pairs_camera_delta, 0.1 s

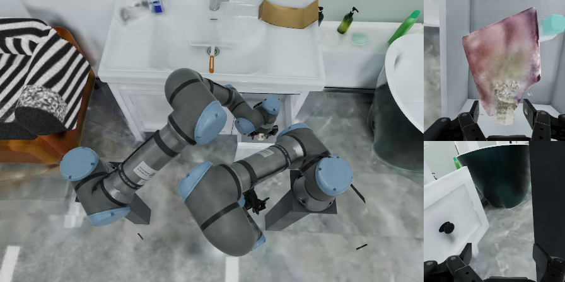R 238 219 1386, 75 -29 59, 42 90 -10, 88. L 232 -20 1475, -1 40 92, 100 -3 3, 67. Camera 1120, 1 -40 -92

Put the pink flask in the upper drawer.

R: position x=+0 y=+0 z=+0 | L: position x=+0 y=+37 z=+88 rotation rx=+0.2 ry=+0.3 rz=+0.1 grip=-39
